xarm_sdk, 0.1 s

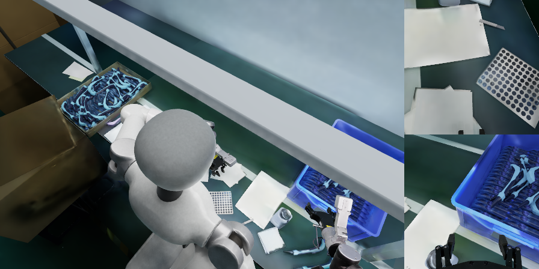R 352 -432 251, 74 32 -59, 39 -92 0, 69. L 326 7 56, -9 -46 -88, -98 19 0, 25. Camera -134 -224 1165, 44 34 -83, 61 -80 0
right.set_servo_cartesian([351.7, -432.5, 251.2, -179.5, -53.7, 22.9])
right.set_gripper_position(850)
left.set_servo_cartesian([325.9, 6.7, 55.8, 179.7, -27.8, -101.1])
left.set_gripper_position(307)

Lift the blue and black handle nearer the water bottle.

left.set_servo_cartesian([332.8, -10.9, 111.8, 180.9, -29.6, -100.6])
left.set_gripper_position(399)
